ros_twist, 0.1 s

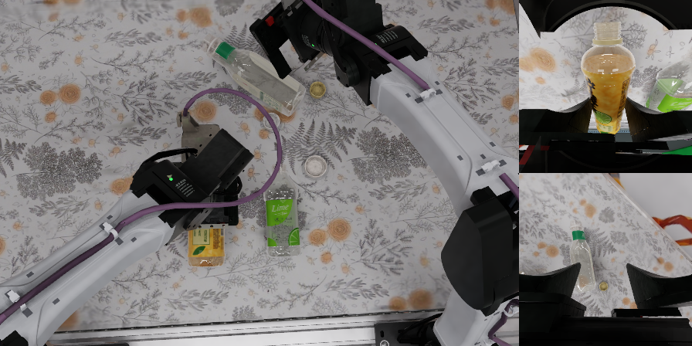R 522 -92 131, 62 47 -63, 65 -76 7, 94. L 241 64 44, 19 -2 -98, -4 -100 2, 62. Camera 166 -17 777, 18 -2 -98, -7 -100 1

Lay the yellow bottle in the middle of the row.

right_twist: {linear: {x: -0.012, y: -0.010, z: -0.008}, angular: {x: -0.02, y: 0.06, z: -0.02}}
right_gripper: {position: 0.094}
left_twist: {linear: {x: 0.004, y: 0.001, z: 0.005}, angular: {x: 0.00, y: 0.00, z: 0.00}}
left_gripper: {position: 0.056}
